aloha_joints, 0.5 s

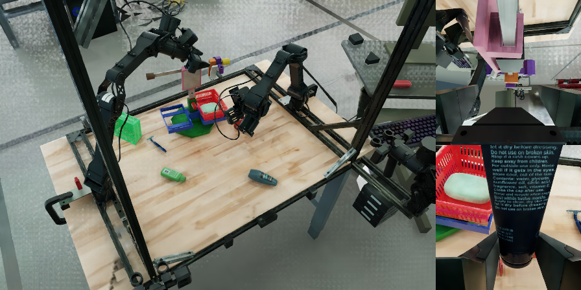R joints 19 114 82 -88 47 119, 33 -158 131, 80 -8 -59, -2 -99 12, 28. L joints 27 120 127 -46 32 22, 169 -72 318, -17 -84 -52, 98 -20 0, 79. Camera -791 462 1036, 57 -36 -74, -53 -85 0
[0.475, 2.098, 2.221, -0.802, 0.556, 0.391, 0.99, 0.330, 1.988, 1.440, -1.541, 0.823, 2.077, 0.35]

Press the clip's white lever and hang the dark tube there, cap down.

[0.475, 2.098, 2.221, -0.803, 0.556, 0.391, 1.00, 0.180, 2.071, 1.419, -1.436, 1.106, 2.027, 0.00]
